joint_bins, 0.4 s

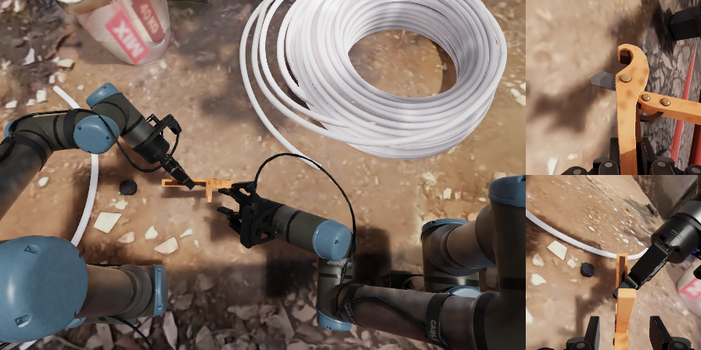R joints -3 -103 -137 28 72 -26, 243 111 354, 35 81 -47, 85 -7 51, 45. L joints -82 -94 -123 -93 62 65, 306 220 270, -48 -57 -67, -51 -44 74, 20. Camera 83 -1 1155, 27 2 -96, 3 -100 -1

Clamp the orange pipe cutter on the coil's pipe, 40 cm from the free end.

129 130 126 127 127 129 134 128 128 128 128 128 128 1
